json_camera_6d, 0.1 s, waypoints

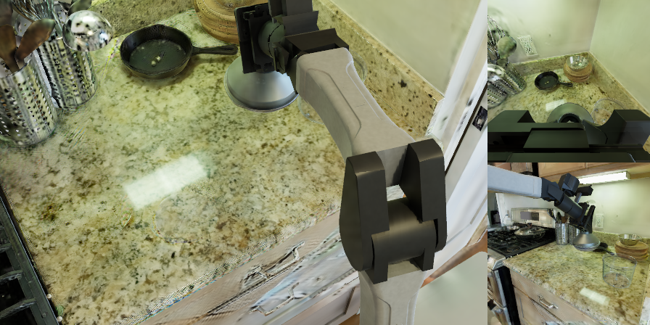R 33 -178 949, -25 -34 91, 96 -22 18, 53. Camera 850, 0 -61 -79
{"arm": {"position": [0.033, -0.178, 0.949], "rotation": [-0.138, -0.914, -0.381, 0.958, -0.220, 0.181], "gripper": 0.053}}

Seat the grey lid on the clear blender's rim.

{"arm": {"position": [0.138, -0.222, 0.992], "rotation": [-0.039, -0.944, -0.328, 0.997, -0.061, 0.056], "gripper": 0.013}}
